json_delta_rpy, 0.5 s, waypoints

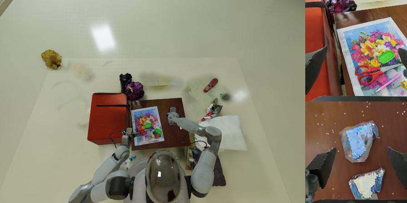R 599 -164 38, 42 -4 -91, -9 -100 0, 69. L 413 209 244, 80 -12 -59, -16 -99 0, 92. Camera 67 44 1445, 44 -1 -90, -1 -100 1

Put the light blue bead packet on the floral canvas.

{"right": {"position": {"x": 0.1, "y": 3.6, "z": -31.9}, "rotation": {"roll": 0.2, "pitch": 0.0, "yaw": -2.1}, "grip": 0.76}}
